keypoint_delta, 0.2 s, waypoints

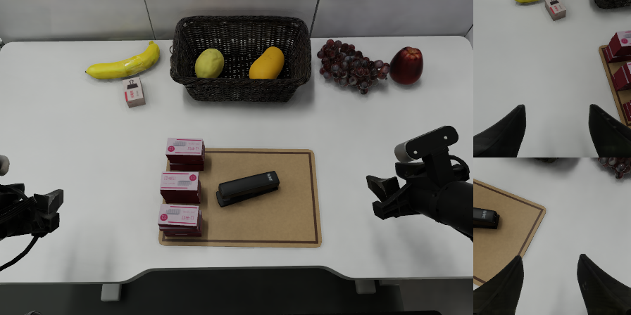R 230 525 234, -29 74 61, 91 0 42, 48. L -293 504 197, 12 74 66, 98 -1 -18, 54. Camera 699, 0 89 45, 100 1 0

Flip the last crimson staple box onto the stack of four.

R502500500505500504497499499 L500500500504500499495500501
